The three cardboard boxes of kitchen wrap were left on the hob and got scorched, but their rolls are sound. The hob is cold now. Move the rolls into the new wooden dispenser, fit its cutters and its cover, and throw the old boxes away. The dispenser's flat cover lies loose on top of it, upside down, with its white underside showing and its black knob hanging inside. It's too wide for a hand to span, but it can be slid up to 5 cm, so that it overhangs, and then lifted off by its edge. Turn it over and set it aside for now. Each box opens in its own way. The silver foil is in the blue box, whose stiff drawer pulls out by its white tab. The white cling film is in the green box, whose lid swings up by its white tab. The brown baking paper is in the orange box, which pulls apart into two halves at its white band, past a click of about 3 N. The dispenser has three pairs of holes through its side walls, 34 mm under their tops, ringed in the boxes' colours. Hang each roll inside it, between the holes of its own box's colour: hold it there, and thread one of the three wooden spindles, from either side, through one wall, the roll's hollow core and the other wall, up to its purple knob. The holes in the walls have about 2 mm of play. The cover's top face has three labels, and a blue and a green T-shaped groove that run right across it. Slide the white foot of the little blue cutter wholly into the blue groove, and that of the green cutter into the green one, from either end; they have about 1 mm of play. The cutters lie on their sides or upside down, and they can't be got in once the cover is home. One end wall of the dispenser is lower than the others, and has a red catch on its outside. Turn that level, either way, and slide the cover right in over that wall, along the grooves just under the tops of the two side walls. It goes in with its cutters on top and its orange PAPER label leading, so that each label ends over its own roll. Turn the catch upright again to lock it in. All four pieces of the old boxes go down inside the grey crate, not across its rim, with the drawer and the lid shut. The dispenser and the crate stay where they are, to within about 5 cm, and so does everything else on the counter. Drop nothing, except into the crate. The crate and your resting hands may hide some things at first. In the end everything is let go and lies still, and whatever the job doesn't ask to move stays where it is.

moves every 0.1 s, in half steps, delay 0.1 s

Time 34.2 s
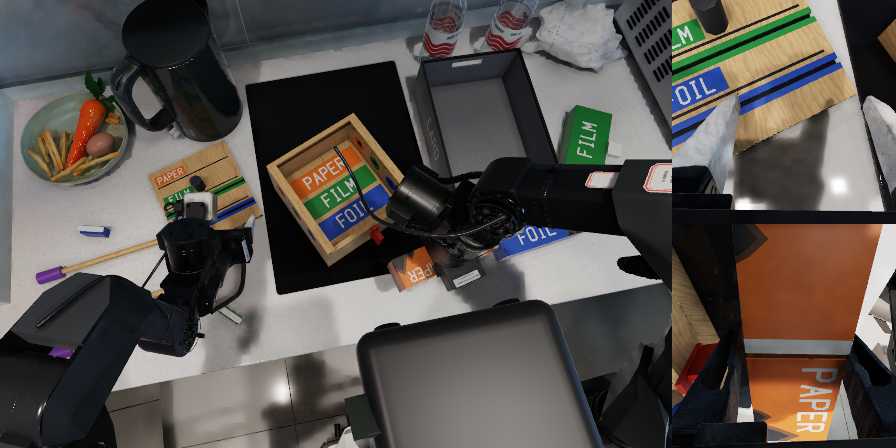C573 R533663285500600502538502407046 L452676308505565576600493499070

R461518483500510500490 L521498483503516497500
R455520476501518498490 L526498480505522497500
R447530467499516496490 L529500477505524497500
R464522478501508498490 L519500484502514499500
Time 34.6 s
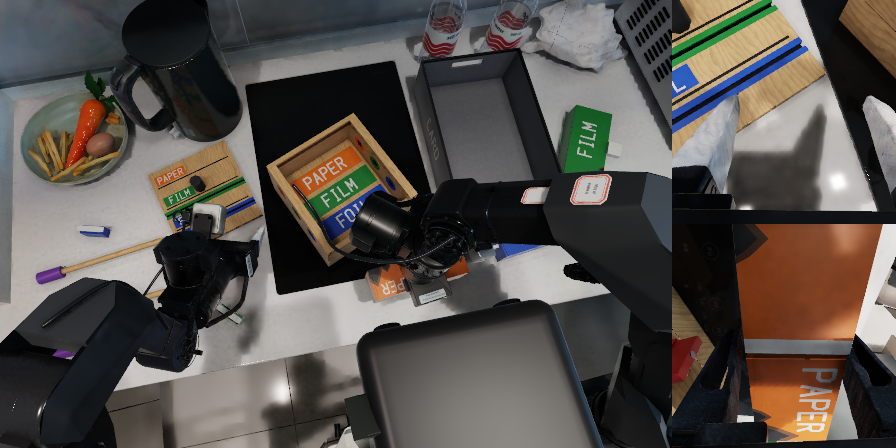C573 R524669279503600500528499404046 L457675304517562577599492485070

R471524478502508499490 L522502479502518499500
R465528474502514499490 L534500472507530498500
R469524475501510498490 L528502474505524497500
R480522489 L528506472503524497500
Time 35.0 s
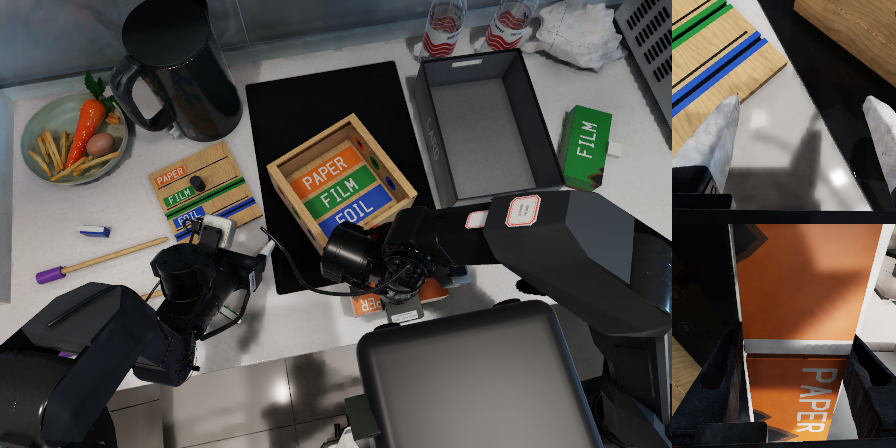C573 R519676273507600499522497403046 L462675300529559575595491470070

R488518499503504503490 L538502467505532497500
R491520504503504505490 L541504461507536498500
R498526501 L541504461507536496500
R499514504 L541506461505536495500
